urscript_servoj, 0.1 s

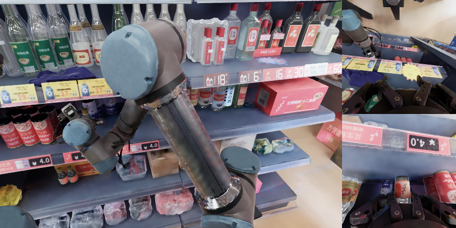R joints 136 -58 119 -203 -130 27, 470 136 436, 89 0 -46, 0 100 0, 45. L joints 72 -127 111 -101 -81 -15, 367 361 724, 50 0 -87, 0 100 0, 88. Camera -311 30 929, 79 -29 -54, -34 -94 0
servoj([2.3764, -1.0178, 2.0726, -3.5462, -2.2643, 0.4678]) # right
rq_move(125) # right
servoj([1.2537, -2.2201, 1.9349, -1.7703, -1.4174, -0.2681]) # left
rq_move(0) # left

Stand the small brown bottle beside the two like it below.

servoj([2.3799, -1.0211, 2.0752, -3.5436, -2.2675, 0.4707]) # right
rq_move(240) # right
